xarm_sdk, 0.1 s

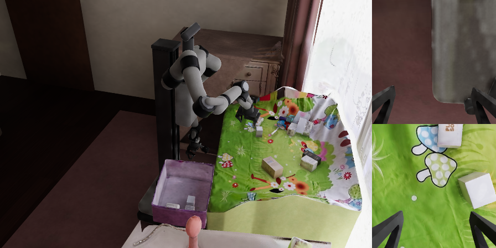R 382 2 83, 4 27 -96, 100 -9 1, 74. L -22 226 -436, -12 4 -99, -2 -100 -4, 89. Base. Camera 671 -1619 1175, -31 77 -56, 93 37 0
right.set_servo_cartesian([382.5, 2.2, 83.4, 179.4, -16.1, 84.8])
right.set_gripper_position(701)
left.set_servo_cartesian([-21.8, 225.5, -436.2, -177.6, 6.8, -0.6])
left.set_gripper_position(843)
base.move(0.0, 0.0, 0.0)

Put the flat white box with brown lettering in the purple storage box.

right.set_servo_cartesian([399.2, 59.1, 81.1, 180.1, -17.4, 83.2])
right.set_gripper_position(704)
left.set_servo_cartesian([-21.8, 225.5, -436.2, -177.6, 6.7, -0.7])
